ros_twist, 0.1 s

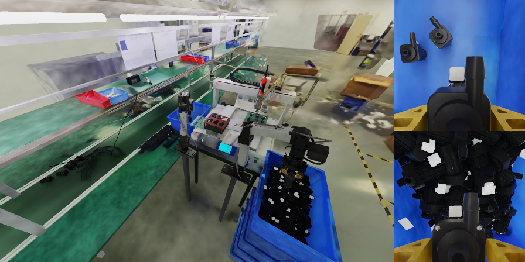R -45 -493 420, -4 -22 -98, -19 -96 22, 40. L 446 461 269, 39 6 -92, 10 -99 -2, 39. Camera -639 -262 1052, 66 38 -64, 50 -87 0

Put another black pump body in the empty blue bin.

right_twist: {linear: {x: -0.127, y: -0.036, z: -0.067}, angular: {x: 0.16, y: 0.22, z: -0.06}}
right_gripper: {position: 0.028}
left_twist: {linear: {x: 0.053, y: -0.011, z: -0.093}, angular: {x: -0.01, y: -0.01, z: -0.05}}
left_gripper: {position: 0.027}
